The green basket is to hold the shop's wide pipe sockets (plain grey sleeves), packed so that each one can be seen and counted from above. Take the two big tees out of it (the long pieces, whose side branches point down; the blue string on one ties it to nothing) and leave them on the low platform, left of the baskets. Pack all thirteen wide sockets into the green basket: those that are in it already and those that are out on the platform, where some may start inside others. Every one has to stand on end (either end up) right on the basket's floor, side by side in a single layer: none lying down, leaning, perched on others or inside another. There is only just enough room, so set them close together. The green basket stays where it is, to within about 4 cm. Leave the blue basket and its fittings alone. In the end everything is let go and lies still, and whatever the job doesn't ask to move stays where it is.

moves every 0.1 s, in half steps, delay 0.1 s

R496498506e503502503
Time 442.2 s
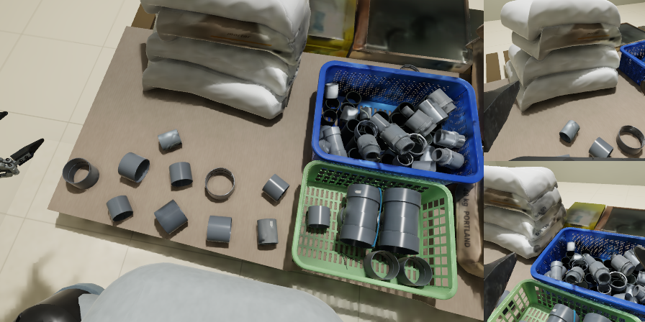C568 R617626280478526594597500523102e586644144 L400626322554529579582501443102e380634178

R482494520503494503500e515504511
R460488540507486506500e533508521
R440484559508480510500e549510534
R420476574510476513500e560510546
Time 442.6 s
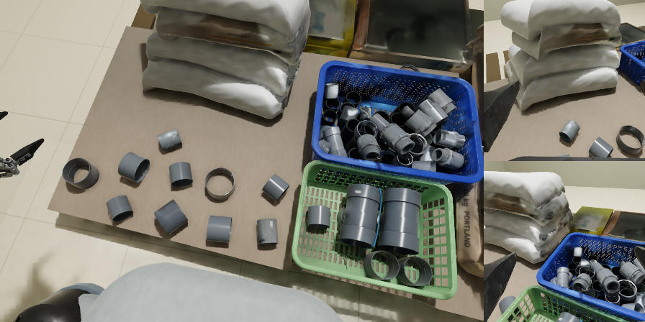C568 R612625285472523593596502529102e590644147 L400626322554529579582501443102e380634178

R397472581510470513500e572508559
R377470584508464514500e582502572
R359466582504462516500e589492584
R345468575499460513500e590480592
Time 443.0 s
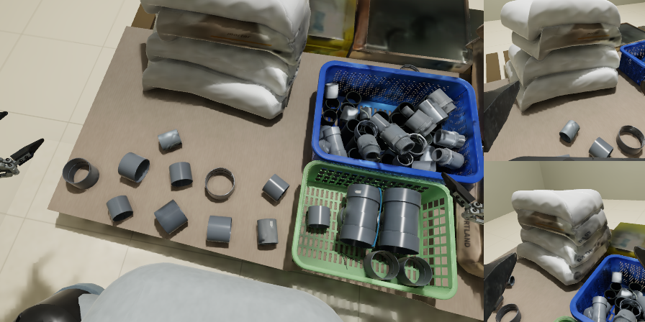C568 R591618302451513586587509549102e605645159 L400626322554529579582501443102e380634178

R333478563496460510500e590464601
R330488549490460506500e584446604
R330506534482462503500e577428607
R337524520477466497500e567408604
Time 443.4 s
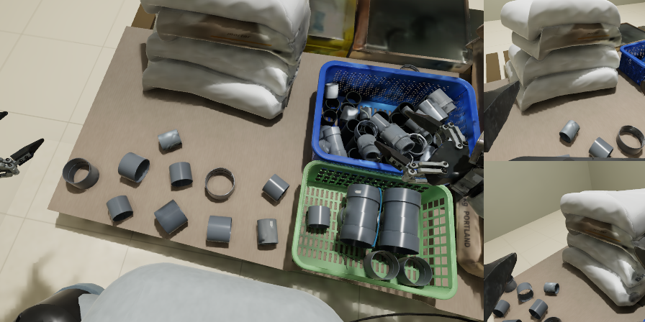C568 R559614314428512569570519569102e622636179 L400626322554529579582501443102e380634178

R353546507470472491500e551390598
R377568497465480484500e537374589
R409590490462490477500e519362572
R443606483460498471500e500354558
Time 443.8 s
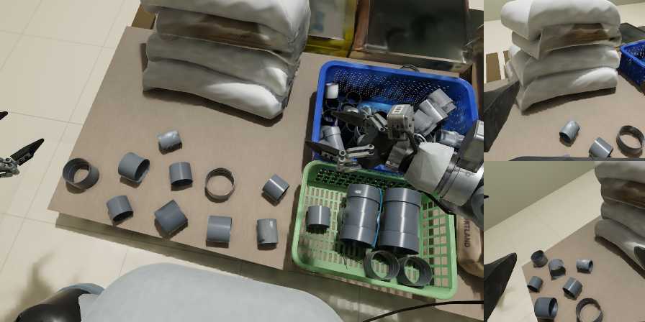C568 R532624316420531551559530575102e632613198 L400626322554529579582501443102e380634178

R488616481459508465500e481342538
R531618481461518462500e463342520
R568610481465526463500e449352502
R601598478469534461500e436362486
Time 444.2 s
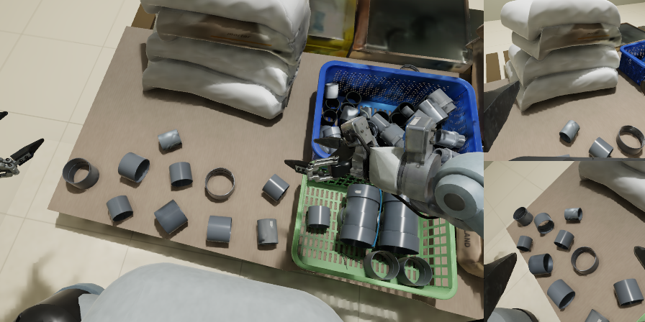C568 R531646313435561544573535559102e627583205 L400626322554529579582501443102e380634178

R629580472471542460500e424372473
R646560466474546463500e416386464
R654540460479546465500e413402456
R655524455483548470500e412420454
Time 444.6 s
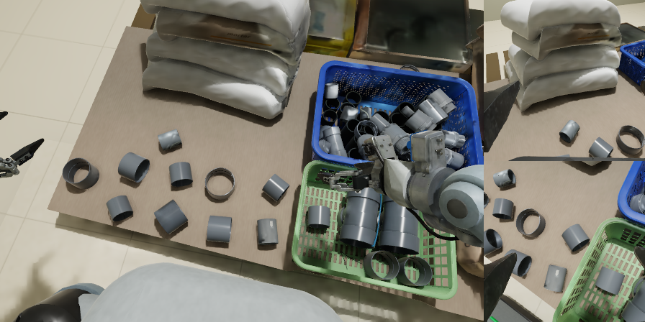C568 R557661308467583544593522528102e612558201 L400626322554529579582501443102e380634178

R646508450487546475500e415434453
R632496447491544478500e421450455
R611490450494538481500e431462459
R587488455496530486500e443474467
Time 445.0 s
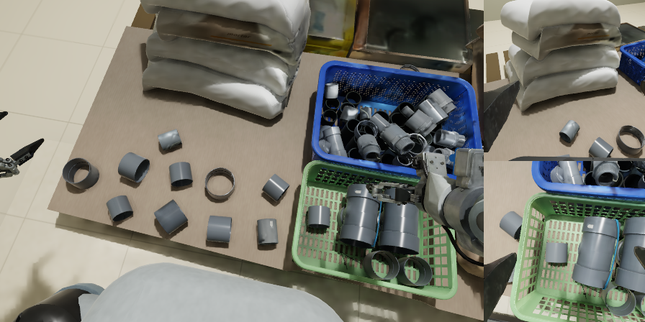C568 R587662297499591542600504493102e595544192 L400626322554529579582501443102e380634178

R562490466496524491500e458482476
R537494478498514494500e477490486
R513498490e491496493
R502500495
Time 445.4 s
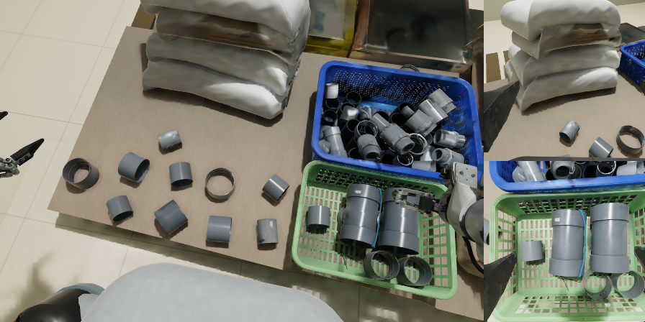C568 R596660293508591541598500482102e589541188 L400626322554529579582501443102e380634178

hold
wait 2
R499514498
R499528498
R495562498498502501500e517492556
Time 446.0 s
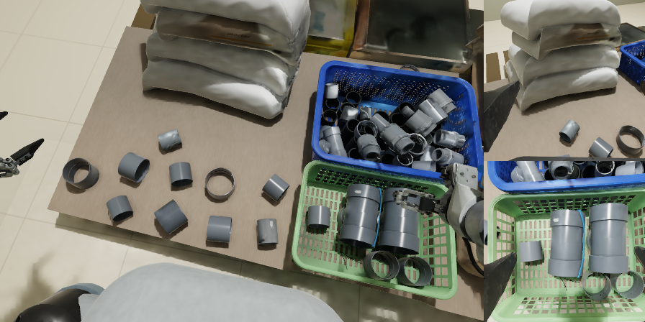C568 R596661293508591541598499482102e590542189 L400626322554529579582501443102e380634178

R493588499498504501500e534498577
R494596490496504500500
R489590489496504502500
R492576490497504503500
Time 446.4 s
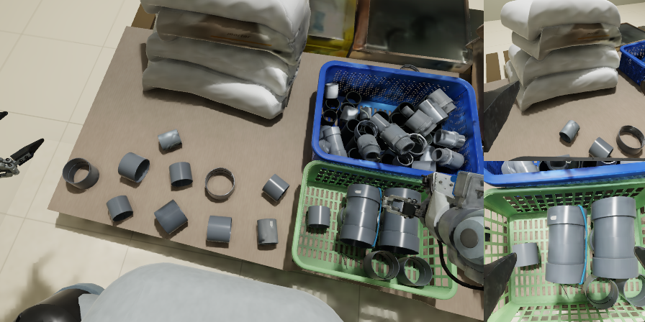C568 R596676294510591541598499479102e597543201 L400626322554529579582501443102e380634178

R491566493495504504500
R494586496494506502500
R494610500494506502500
R491626495491506504500
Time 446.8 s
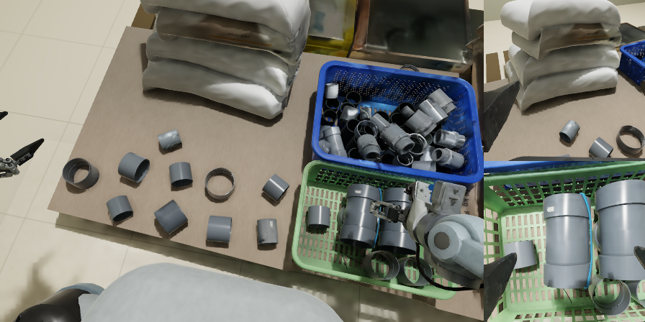C568 R595692293510591539597499476102e608551214 L400626322554529579582501443102e380634178

R494626496491508504500
R497606497494506502500
R497586497494504502500
R499558498
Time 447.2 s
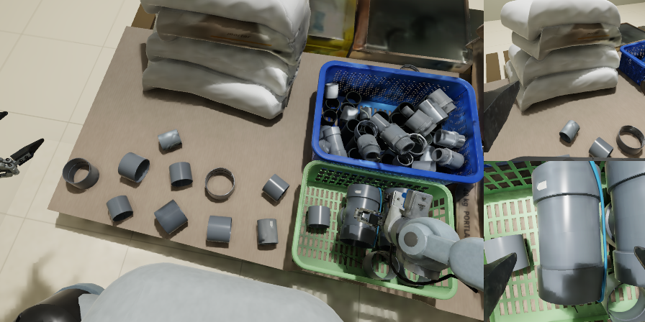C568 R594714293510593534596500472102e621569230 L400626322554529579582501443102e380634178

R501536502
R501516502
R501506502
hold
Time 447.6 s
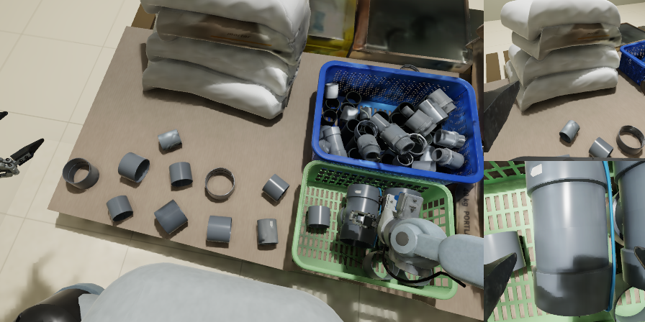C568 R593721293510594533596500472102e623575235 L400626322554529579582501443102e380634178

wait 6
R502510506
R503518512501498497500
R502538516
R504554520
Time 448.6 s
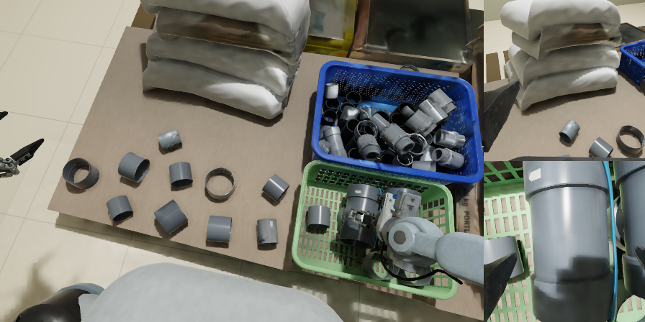C568 R594724295511593534596499472102e624579238 L400626322554529579582501443102e380634178

R507552517
R504544516
R502528510
R500518506
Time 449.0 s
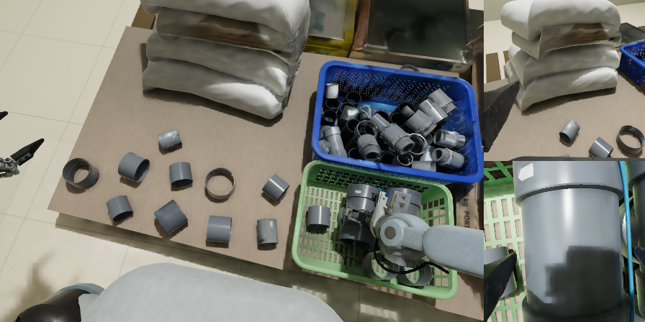C568 R595732298511593534596499472102e624585244 L400626322554529579582501443102e380634178

R499508503
R498504501
R498500501500498500483
R498498501500498500483
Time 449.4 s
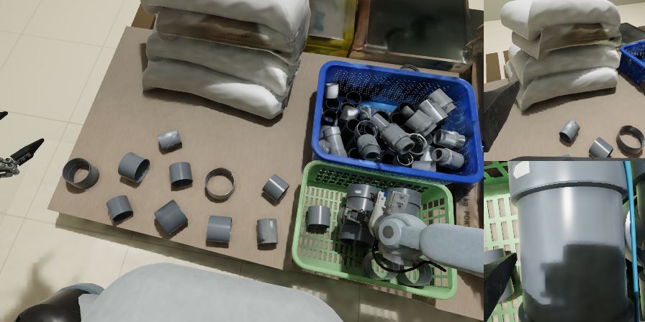C568 R595734298511593534596499472100e624586245 L400626322554529579582501443102e380634178

R500498500500500500487
R502498499498500501489
R500498500498500501489
R500498500500500500489
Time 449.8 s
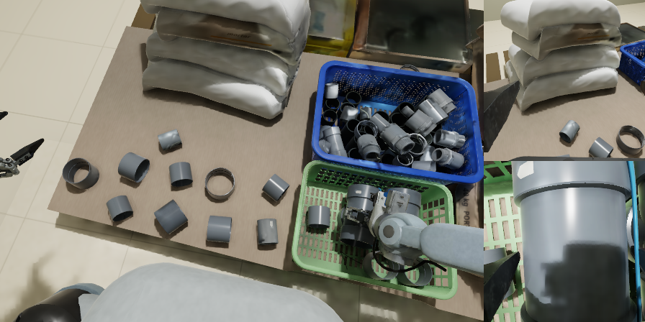C568 R595734298511594533596499472097e624586245 L400626322554529579582501443102e380634178

hold
hold
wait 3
R500488500
R500478500
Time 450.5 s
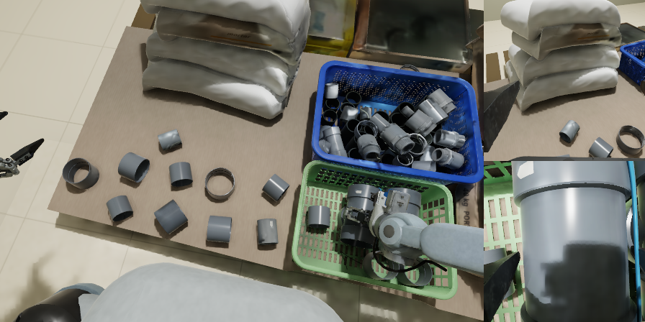C568 R595733298511594533596499472097e624585245 L400626322554529579582501443102e380634178

R499446503
R496422502
R489386515
R481364523
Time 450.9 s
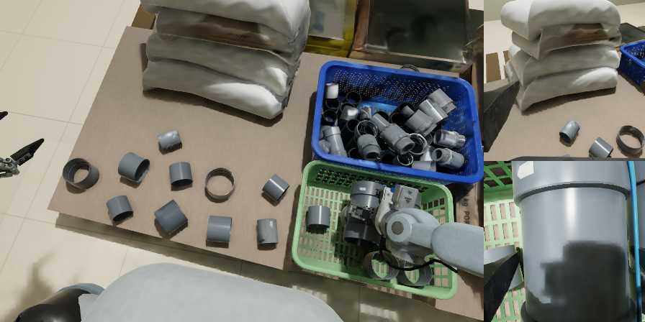C568 R595722298510594532596499472097e622576238 L400626322554529579582501443102e380634178

R466356544504490500490
R454362556504482498490
R436382576502468499490
R421398591500458500490
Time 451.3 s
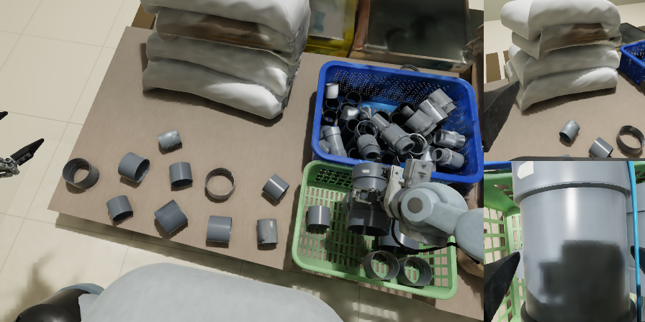C568 R587696305507594532598499481097e615560229 L400626322554529579582501443102e380634178

R413428603500452500490
R407448610500446500490
R412474597498450501490
R425486590500456500490e440484590
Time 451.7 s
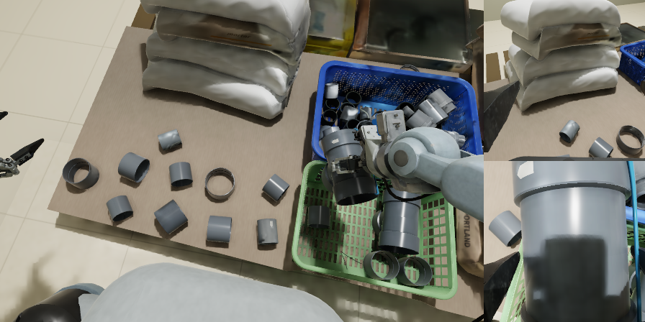C568 R569683323495595531599499517097e606553239 L400626322554529579582501443102e380634178

R443498567500464500490e437482574
R461500551501470497490
R463502548500472500490
R453502550501470502490e447494555
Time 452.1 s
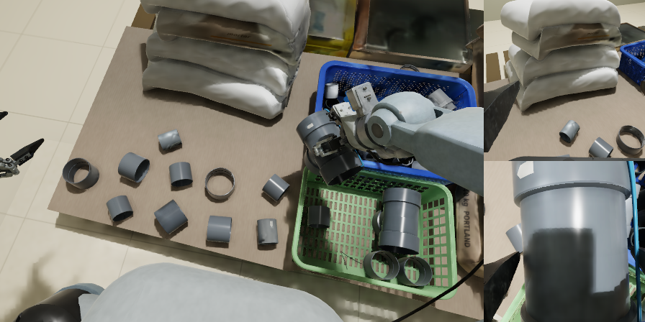C568 R557682335488595528591499542097e596552254 L400626322554529579582501443102e380634178

R433510573503458501490e424500579
R419520592502446499490
R409538605503444501490
R404548607504446505490
